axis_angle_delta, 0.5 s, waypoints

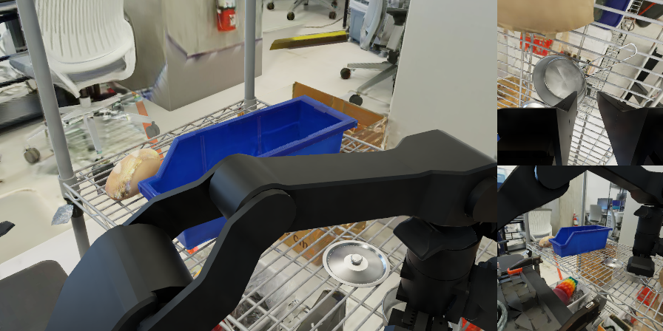R 525 -82 62, 22 9 -97, -88 -40 -24, 24. Camera 150 -241 509, 53 66 -54, 78 -63 0

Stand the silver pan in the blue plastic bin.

position: 0.7 0.4 -2.5; rotation: 0.83 -0.14 0.53 1.0; gripper: 2.6
